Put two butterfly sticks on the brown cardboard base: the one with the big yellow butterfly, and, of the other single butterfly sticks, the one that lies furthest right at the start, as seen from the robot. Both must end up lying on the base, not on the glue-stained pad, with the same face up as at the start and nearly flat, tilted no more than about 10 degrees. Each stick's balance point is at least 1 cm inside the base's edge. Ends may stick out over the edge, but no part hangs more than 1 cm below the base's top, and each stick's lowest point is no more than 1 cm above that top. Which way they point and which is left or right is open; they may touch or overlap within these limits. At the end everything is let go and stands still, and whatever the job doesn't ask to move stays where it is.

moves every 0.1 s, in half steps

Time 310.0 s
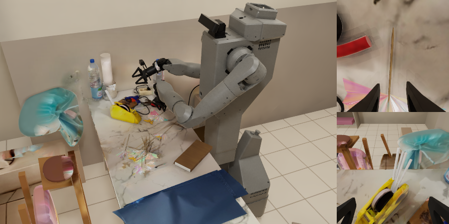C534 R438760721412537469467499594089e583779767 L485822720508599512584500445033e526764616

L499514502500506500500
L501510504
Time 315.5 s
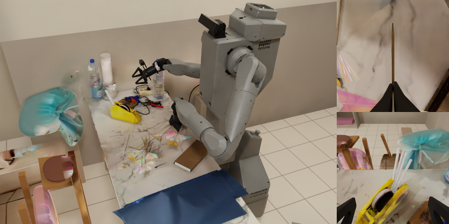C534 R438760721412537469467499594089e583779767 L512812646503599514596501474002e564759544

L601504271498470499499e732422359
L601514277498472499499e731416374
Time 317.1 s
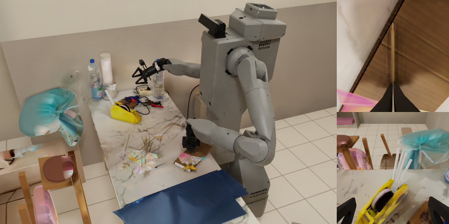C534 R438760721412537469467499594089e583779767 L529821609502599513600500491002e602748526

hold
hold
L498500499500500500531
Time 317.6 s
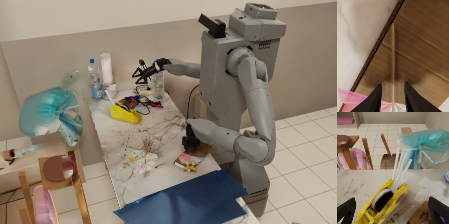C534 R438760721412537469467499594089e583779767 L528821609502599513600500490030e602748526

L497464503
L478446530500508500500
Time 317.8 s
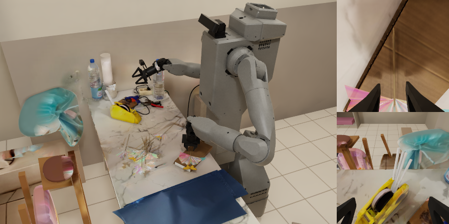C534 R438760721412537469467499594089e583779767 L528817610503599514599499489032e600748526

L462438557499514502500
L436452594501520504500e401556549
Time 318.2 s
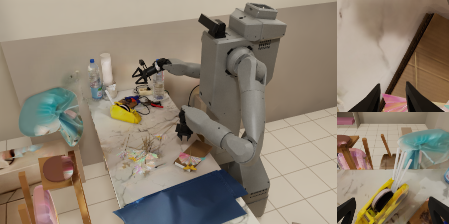C534 R438760721412537469467499594089e583779767 L519809624503599513598500478032e585755533

L420500643503530499500e347556598
L406500653501534503500e334546610
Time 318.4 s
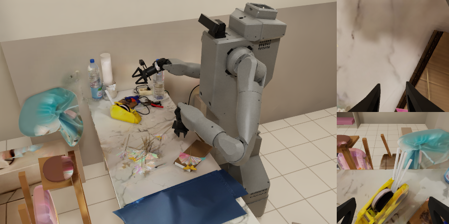C534 R438760721412537469467499594089e583779767 L514809633504599514596500472032e576759538

L397504665499536502500e325536623
L396516673499538502500e325528636
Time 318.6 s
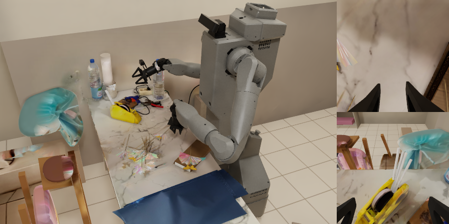C534 R438760721412537469467499594089e583779767 L508810642505599514594500465032e566761545

L394528680499540502500e325520647
L402542669499538502500e343514643
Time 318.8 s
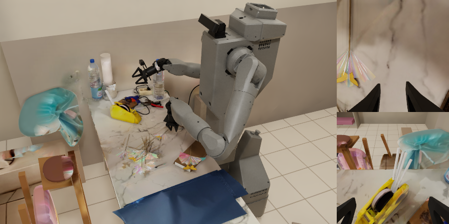C534 R438760721412537469467499594089e583779767 L503812651505599513591500459032e557763552

L409552656500534500500e363508637
L431556624500526500500e396506611
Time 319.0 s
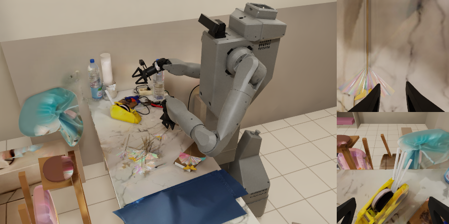C534 R438760721412537469467499594089e583779767 L497815660506599513588500452032e549764560

L449558592498520499500e426504586
L471538555498512499500e457502553
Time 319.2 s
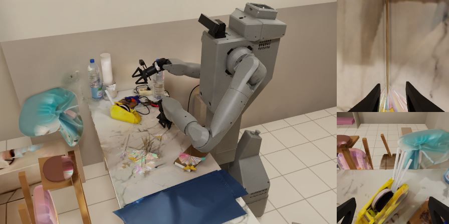C534 R438760721412537469467499594089e583779767 L493821668507599512585501447032e543764567

L492512521
hold
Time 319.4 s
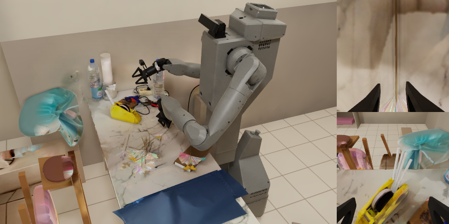C534 R438760721412537469467499594089e583779767 L492821671507599512584501445032e541764570

L502504490
L500502494
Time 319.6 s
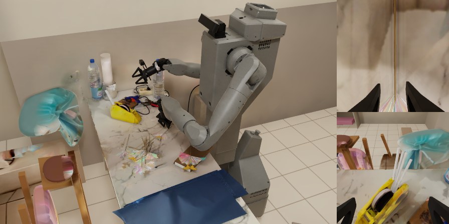C534 R438760721412537469467499594089e583779767 L492821670507599512584501446032e541764569

L499502496
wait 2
L504504501
L507510505
L506510507
L506510507
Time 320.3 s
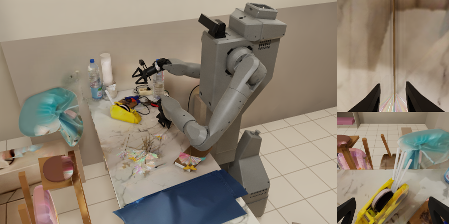C534 R438760721412537469467499594089e583779767 L492821670507599512584500446032e541764569

L509516510e494496500
L510514508e492494499
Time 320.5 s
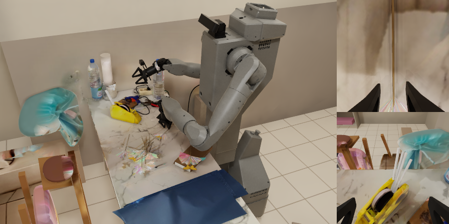C534 R438760721412537469467499594089e583779767 L494824671508599512584500445032e541764569

L509512505
L497508508501496503500
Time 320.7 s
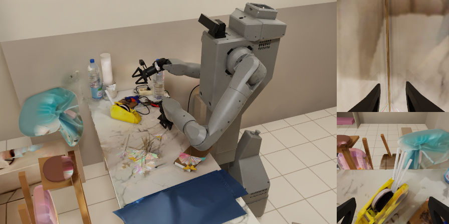C534 R438760721412537469467499594089e583779767 L495824671508599512584499446032e541764569

L500508506
L502512505
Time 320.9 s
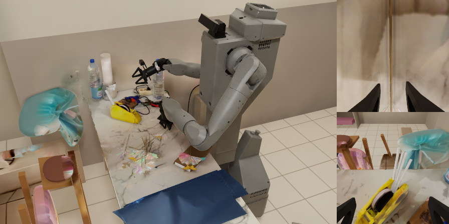C534 R438760721412537469467499594089e583779767 L494825671508599512584500446032e541764569

L504516506
L502514505
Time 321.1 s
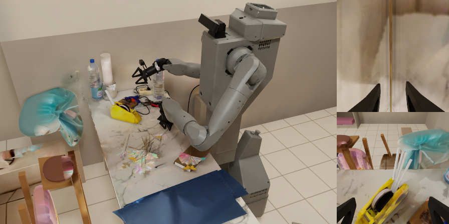C534 R438760721412537469467499594089e583779767 L494826671507599512585500447032e542765569

L502512505
L502510505
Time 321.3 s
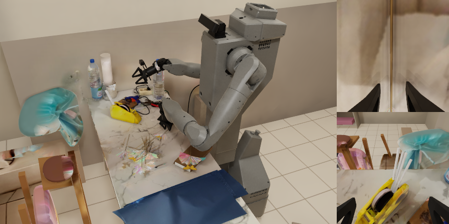C534 R438760721412537469467499594089e583779767 L494827671507599512585500447032e542765570

L502512505
L504512506
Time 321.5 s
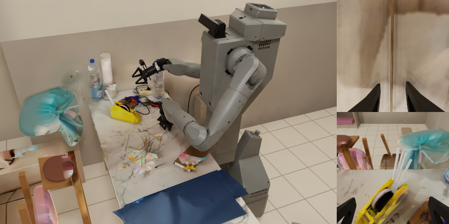C534 R438760721412537469467499594089e583779767 L494827671507599512585500448032e542765570

L504512506
L504512506
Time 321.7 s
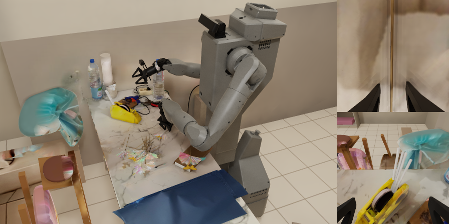C534 R438760721412537469467499594089e583779767 L494828671507599512585500447032e542765570

L502512505
L505516504
L500500500
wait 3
L501506503500500500469
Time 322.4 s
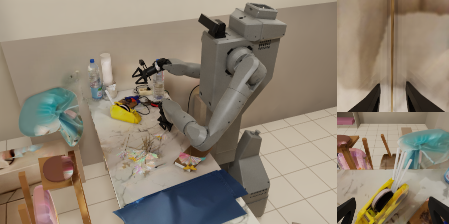C534 R438760721412537469467499594089e583779767 L494828671507599512585501447024e542765570

L502508501500500500469
L503506499499500497484
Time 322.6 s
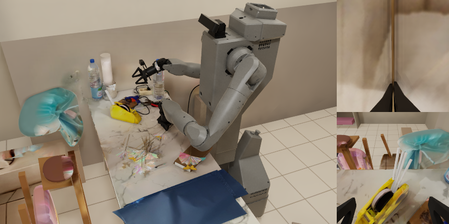C534 R438760721412537469467499594089e583779767 L493828672506599513585502447002e542765570

L507506498
L505506498
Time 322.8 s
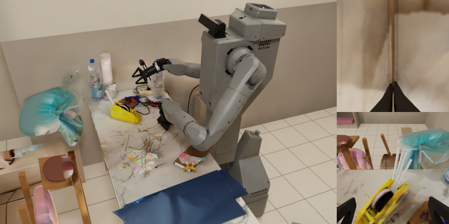C534 R438760721412537469467499594089e583779767 L493828672506599513585501447002e542765570

L503506497
L505490498
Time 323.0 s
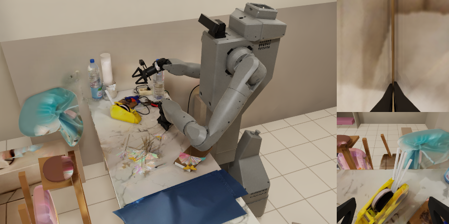C534 R438760721412537469467499594089e583779767 L494828671507599512585501447002e542765570

L505472498
L500434500
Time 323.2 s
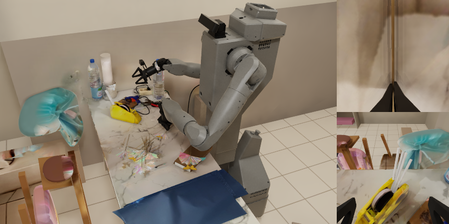C534 R438760721412537469467499594089e583779767 L495825671509599511585498447002e541764570

L494402504
L488428504
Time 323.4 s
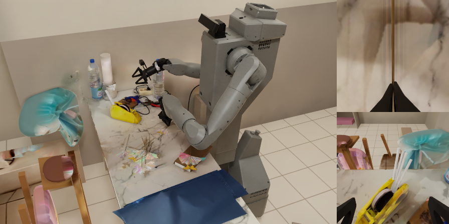C534 R438760721412537469467499594089e583779767 L495816672509599512584499446002e539762569

L485470499502500505499
hold
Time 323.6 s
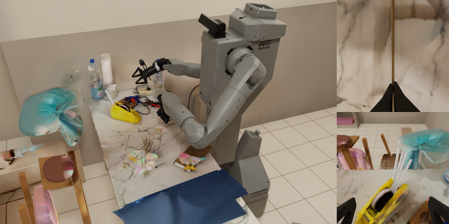C534 R438760721412537469467499594089e583779767 L493813672507599512584501447002e537761568

L506504500
hold
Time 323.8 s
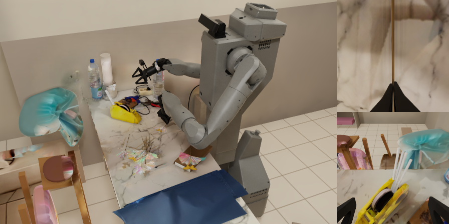C534 R438760721412537469467499594089e583779767 L494814672508599512584500446002e538761568

hold
hold
L517494487499492502499
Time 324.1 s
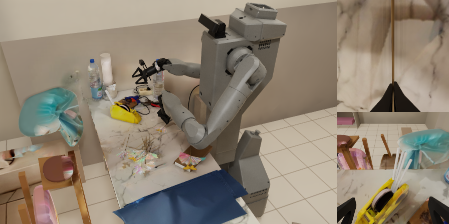C534 R438760721412537469467499594089e583779767 L494814672507599512585500448002e539761568

L538492471501486503499
L568492448500480500499
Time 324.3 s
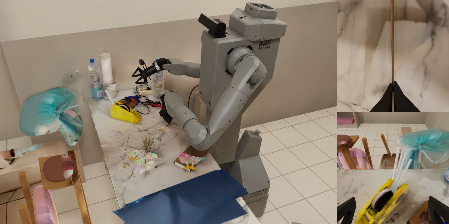C534 R438760721412537469467499594089e583779767 L499813669506599513588501452002e542761564

L585494431499472497499
L594492424500470500499
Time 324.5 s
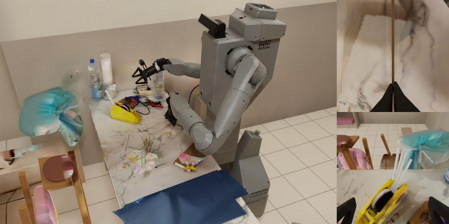C534 R438760721412537469467499594089e583779767 L508812662505599513592501461002e549761557

L598494423500470500499
L601494422500468500499
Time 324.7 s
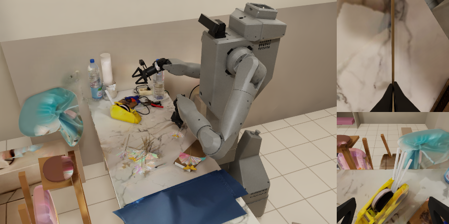C534 R438760721412537469467499594089e583779767 L517811655503599514596501471002e559761549

L602496420500468500499
L602500418498466499499e707548475
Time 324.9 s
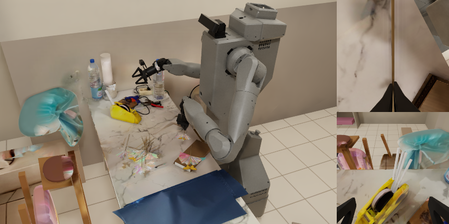C534 R438760721412537469467499594089e583779767 L522811649501599514598502479002e569762545

L617506413499462497499e750552491
L634520413499460496499e768540496
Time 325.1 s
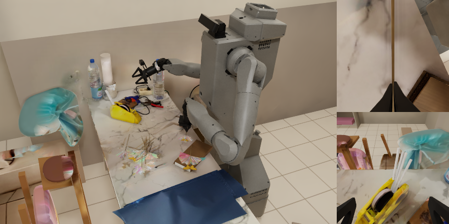C534 R438760721412537469467499594089e583779767 L526811647500599515599503483002e578765544

L646532404499456496499e785522495
L628552406497460497499e769516503
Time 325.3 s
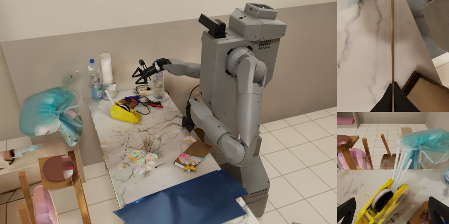C534 R438760721412537469467499594089e583779767 L529811646500599516599503487002e584767545

L614566414497466497499e748514514
L601564428497472497499e720512523
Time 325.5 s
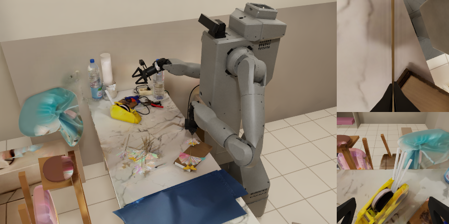C534 R438760721412537469467499594089e583779767 L533814642499599516600502494002e595769545

L587558438497478497499e694512528
L574550448495482496499e659506524
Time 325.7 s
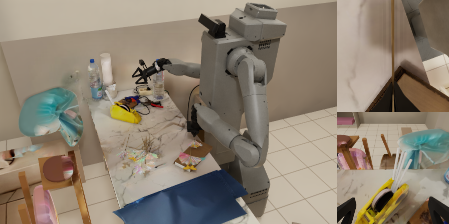C534 R438760721412537469467499594089e583779767 L536816639499599516600502497002e604770546

L562540459495486496499e627502521
L551530470497490497499e594500515
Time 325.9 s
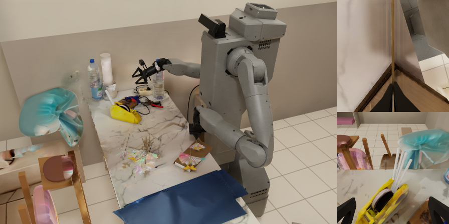C534 R438760721412537469467499594089e583779767 L540818637499599515600501501002e611770547

L539520480499494497499e565498509
L524510492e533498503
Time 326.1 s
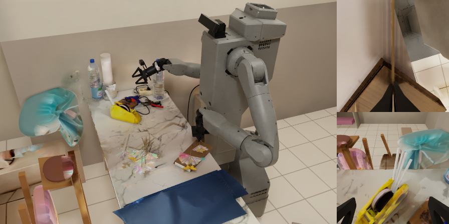C534 R438760721412537469467499594089e583779767 L544821635500599515600500503002e617770548

L509502499
L494496500
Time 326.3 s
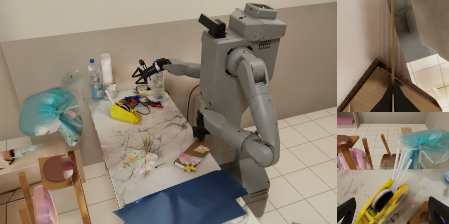C534 R438760721412537469467499594089e583779767 L545821635500599515600499503002e618770548

L494496500
L496496501
L496496499
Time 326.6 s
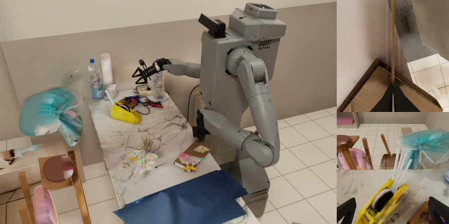C534 R438760721412537469467499594089e583779767 L544821635500599515600500503002e618770548

L496498499
hold
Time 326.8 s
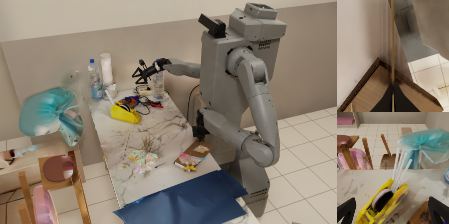C534 R438760721412537469467499594089e583779767 L544821635500599515600500503002e618770548

hold
hold
hold
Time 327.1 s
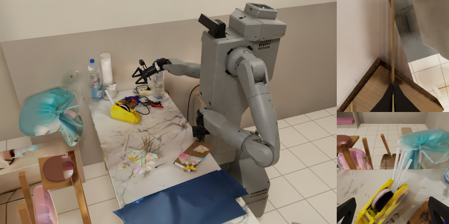C534 R438760721412537469467499594089e583779767 L544821635500599515600500503002e618770548

L500500500498500499531
L500500500499500497531
